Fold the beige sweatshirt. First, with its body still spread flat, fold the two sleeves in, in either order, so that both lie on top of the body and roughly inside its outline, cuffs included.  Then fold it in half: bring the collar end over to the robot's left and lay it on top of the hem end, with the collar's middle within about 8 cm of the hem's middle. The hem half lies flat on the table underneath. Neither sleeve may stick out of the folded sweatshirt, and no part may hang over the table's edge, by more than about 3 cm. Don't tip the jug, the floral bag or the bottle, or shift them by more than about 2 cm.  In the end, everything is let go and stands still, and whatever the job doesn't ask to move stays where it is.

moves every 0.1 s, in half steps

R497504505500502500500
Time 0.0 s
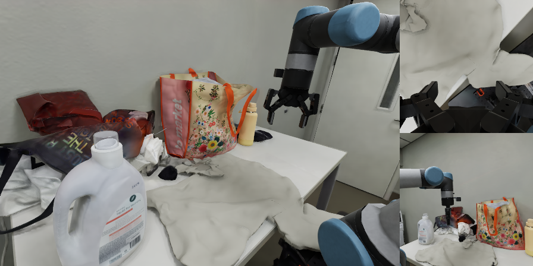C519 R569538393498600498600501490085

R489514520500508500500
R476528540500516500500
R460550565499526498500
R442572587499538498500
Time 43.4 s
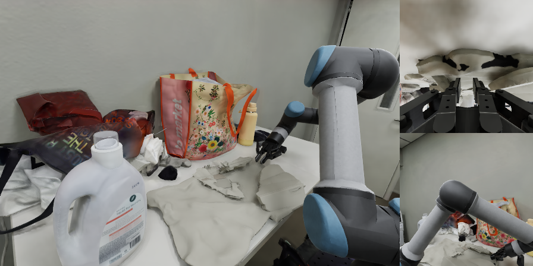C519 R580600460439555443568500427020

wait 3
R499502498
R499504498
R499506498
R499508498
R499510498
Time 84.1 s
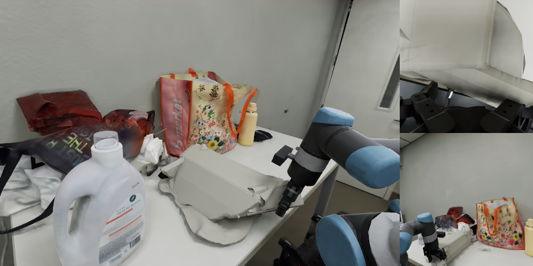C519 R571595372487598514563497578085

R495506504
R495506504502496501500
R495506504
R495506504502494501500
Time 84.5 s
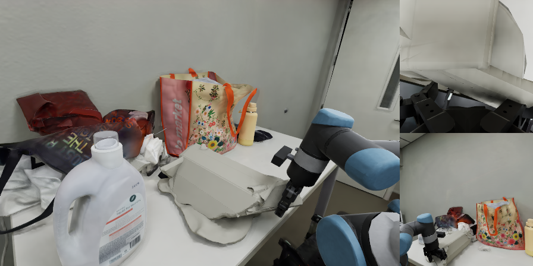C519 R571595372487598515562497578085

R493508504
R495506504
R497506503
R498504501
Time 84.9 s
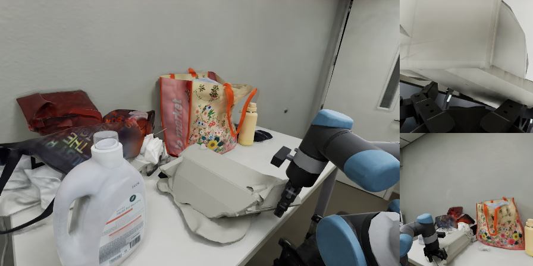C519 R570596373486598516561496579085

hold
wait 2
R497502503
R495502504
R493500506
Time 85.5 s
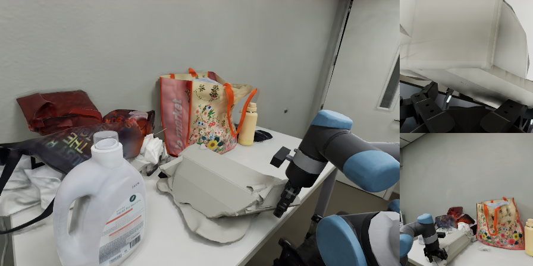C519 R570596373486598515560496580085

R492500509
R492498509
R491498511
R501492502497502497500
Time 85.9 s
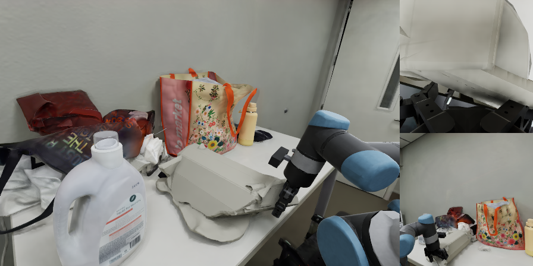C519 R569597374486598515560497580085

R512488490492506494500
R518486484490506493500
R524482476487510489500
R528478473487510489500
